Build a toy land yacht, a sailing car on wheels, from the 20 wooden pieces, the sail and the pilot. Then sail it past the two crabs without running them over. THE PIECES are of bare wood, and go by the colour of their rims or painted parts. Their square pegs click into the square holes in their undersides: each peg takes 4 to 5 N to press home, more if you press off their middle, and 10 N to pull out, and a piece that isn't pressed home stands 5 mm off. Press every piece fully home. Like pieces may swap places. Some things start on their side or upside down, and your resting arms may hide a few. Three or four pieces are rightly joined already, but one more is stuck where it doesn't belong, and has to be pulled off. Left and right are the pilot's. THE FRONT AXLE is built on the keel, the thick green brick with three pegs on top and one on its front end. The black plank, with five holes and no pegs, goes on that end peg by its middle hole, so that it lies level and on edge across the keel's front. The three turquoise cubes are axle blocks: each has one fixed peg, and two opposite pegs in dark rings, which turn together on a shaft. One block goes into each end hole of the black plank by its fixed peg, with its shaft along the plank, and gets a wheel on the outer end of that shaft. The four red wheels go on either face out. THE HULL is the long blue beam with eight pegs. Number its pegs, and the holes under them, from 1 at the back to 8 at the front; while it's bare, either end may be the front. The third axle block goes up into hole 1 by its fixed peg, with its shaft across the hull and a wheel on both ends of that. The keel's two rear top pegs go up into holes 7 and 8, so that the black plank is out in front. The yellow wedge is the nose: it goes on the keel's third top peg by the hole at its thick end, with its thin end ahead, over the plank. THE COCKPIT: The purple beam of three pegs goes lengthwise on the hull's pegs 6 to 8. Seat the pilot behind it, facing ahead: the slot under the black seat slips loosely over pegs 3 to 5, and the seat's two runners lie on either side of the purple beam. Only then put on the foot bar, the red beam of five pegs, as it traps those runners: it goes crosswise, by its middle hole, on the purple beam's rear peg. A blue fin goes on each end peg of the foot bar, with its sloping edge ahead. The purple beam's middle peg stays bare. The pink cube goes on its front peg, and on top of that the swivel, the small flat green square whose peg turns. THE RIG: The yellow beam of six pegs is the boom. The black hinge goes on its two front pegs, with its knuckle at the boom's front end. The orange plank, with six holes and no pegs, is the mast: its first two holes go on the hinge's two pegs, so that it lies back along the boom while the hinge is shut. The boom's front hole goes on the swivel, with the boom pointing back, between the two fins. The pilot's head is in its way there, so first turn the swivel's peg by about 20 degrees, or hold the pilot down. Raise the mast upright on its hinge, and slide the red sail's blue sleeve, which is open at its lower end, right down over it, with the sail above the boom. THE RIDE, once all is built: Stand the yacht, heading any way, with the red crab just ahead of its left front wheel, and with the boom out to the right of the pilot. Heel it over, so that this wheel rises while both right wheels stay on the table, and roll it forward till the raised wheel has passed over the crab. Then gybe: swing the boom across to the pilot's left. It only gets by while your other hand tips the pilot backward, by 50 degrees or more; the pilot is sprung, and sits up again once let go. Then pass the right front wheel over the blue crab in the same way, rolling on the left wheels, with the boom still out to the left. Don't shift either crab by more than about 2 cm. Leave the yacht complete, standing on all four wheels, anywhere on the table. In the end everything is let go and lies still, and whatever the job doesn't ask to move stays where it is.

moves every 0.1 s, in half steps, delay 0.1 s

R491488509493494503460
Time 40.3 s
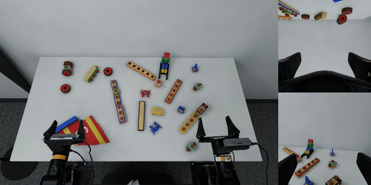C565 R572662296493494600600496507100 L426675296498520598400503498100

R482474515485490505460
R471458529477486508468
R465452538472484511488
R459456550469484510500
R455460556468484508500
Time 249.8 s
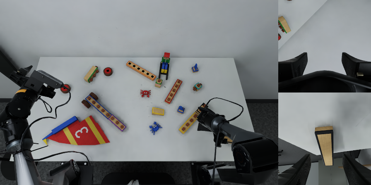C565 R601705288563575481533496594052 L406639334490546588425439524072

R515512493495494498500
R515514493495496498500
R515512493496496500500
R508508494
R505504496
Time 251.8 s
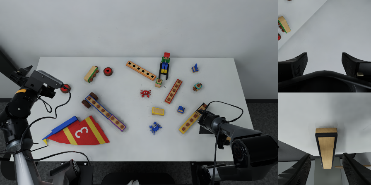C565 R605708286565573481529499596052 L406639334490546588425439524072

R512510497
R511512499
R511512499
R511512499
R511512499
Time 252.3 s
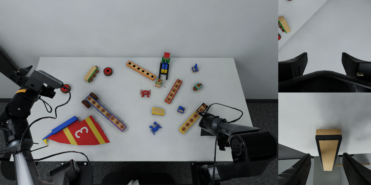C565 R607711285567572481528499596052 L406639334490546588425439524072

R508510498
R506508499
R504506500
R503504501
hold
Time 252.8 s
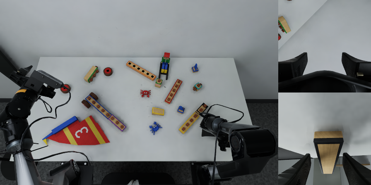C565 R609712285567572482528499596052 L406639334490546588425439524072

hold
hold
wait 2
R500500500500500500464
R500500500500500500464
R500500500500500500479
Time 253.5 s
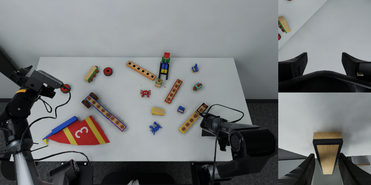C565 R609712285567572482528498596034 L406639334490546588425439524072

R499500498500500500487
R500500500500500500487
R500500500500500500487
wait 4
R500474504
R501446511502498499490
R495436537506494504490
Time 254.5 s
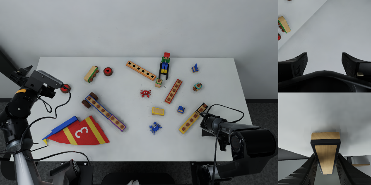C565 R609711286567572482528498596031 L406639334490546588425439524072

R492438559511490504490
R488448569512490508490
R486452575512488508490
R485454577510486508490
R485456577510484508490
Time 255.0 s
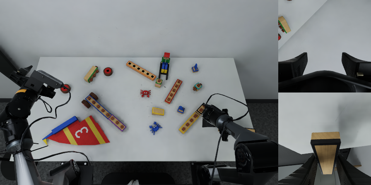C565 R607702298564577492521493598031 L406639334490546588425439524072

R483456578508482507490
R480458582508480507490
R480460582506480508490
R476468583502476508490
R474474587498474510490
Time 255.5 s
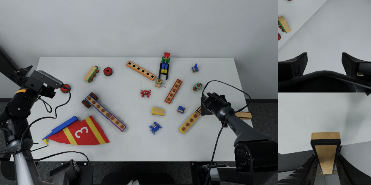C565 R604695313560580504509488599031 L406639334490546588425439524072

R473478585497472508490
R470484588497470508490
R469488591494468507490
R468492585494470507490
R467496587493468508490
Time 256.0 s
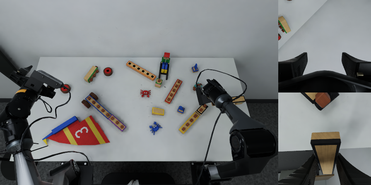C565 R600693329555583511492493599031 L406639334490546588425439524072

R466500588492466506490
R468500579494468505490
R469500580494466505490
R465500586496464506490
R466498579498468505490
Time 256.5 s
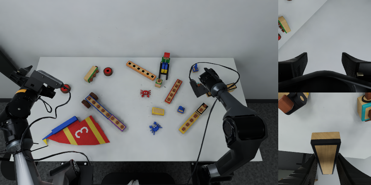C565 R596695344550586514472500596031 L406639334490546588425439524072

R468496574500470504490
R471492566502472504490
R473490561502474504490
R474488554503478503490
R477494541503484503490
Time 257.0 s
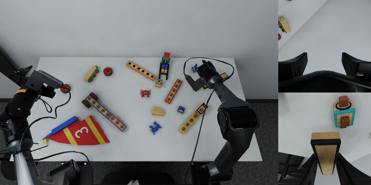C565 R593697356545587520456502590031 L406639334490546588425439524072

R481500531505488502490
R483504525505490502490
R484504523505492502490
R486502522505492502490
R488502521505492502490
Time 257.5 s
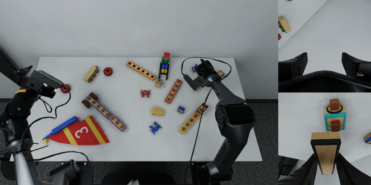C565 R592700359543588522452502588031 L406639334490546588425439524072

R488500521505492502490
R489496518504494500490
R491492515504494500490
R491486513504494500490
R491484515506494499490
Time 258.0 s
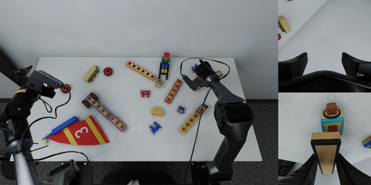C565 R591702360542588522451501587031 L406639334490546588425439524072

R492484512506496499490
R492484512504496500490
R492484512504496500490
R492486512504496500490
R492484512504496500490
R492484510504496500490
R492486510504496500490
R492486512504496500490
R492486512504496500490
R492484512504496500490
R492484512504496500490
R492484512504496500490
R492484510504496500490
R492484512504496500490
R492486510
R493486510
R493488510
R493488510
R493488510
R493488510
R493488510
R494488507
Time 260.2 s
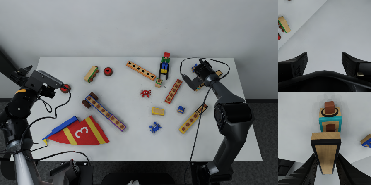C565 R591702361542588524450501586031 L406639334490546588425439524072

R495492504
R497494503
R499494503
R499494503
R496498506506494499490
R492502510508490498490
R491502509508490498490
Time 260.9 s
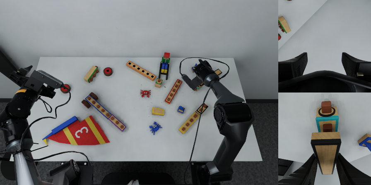C565 R590702362541587526447500585031 L406639334490546588425439524072

R495504502505494498490
R498504501
hold
hold
R500500496
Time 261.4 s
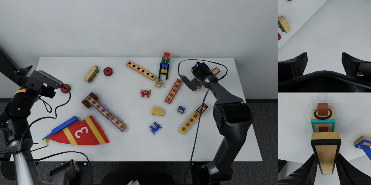C565 R589703363541586530444498583031 L406639334490546588425439524072

R500500496
hold
R501496497
hold
hold
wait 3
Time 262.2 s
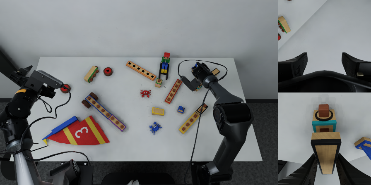C565 R589703363542586529444499583031 L406639334490546588425439524072

R500496500
hold
hold
R500502500
R500504500
R500504500
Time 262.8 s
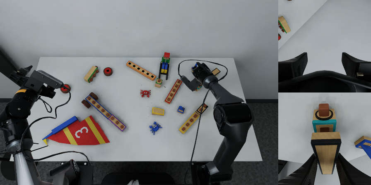C565 R589703363542586530444498583031 L406639334490546588425439524072

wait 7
R499504498
R499506498
R499504498
hold
hold
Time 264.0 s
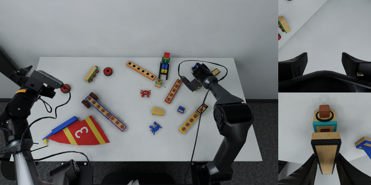C565 R589704362541586530444498583031 L406639334490546588425439524072

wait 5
R500502500498500501490
R502504499
R503504501
R501506502
R500508500
R500510500
R501512497496500502490
R501514497
R502516495
R499516494495502502490
R499514494
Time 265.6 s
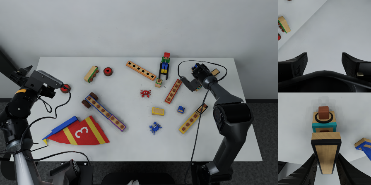C565 R589704363541586530444498583031 L406639334490546588425439524072

R499514494
R499514494
R499514494
R499514494
R500514496
R500512496
R500512496
R500512496
R499498498500500500490
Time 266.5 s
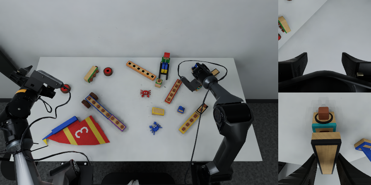C565 R589704363541586530444498583031 L406639334490546588425439524072

R501484502
R502490499
R505494498501502497490
R506494499
R504494500
R506494499
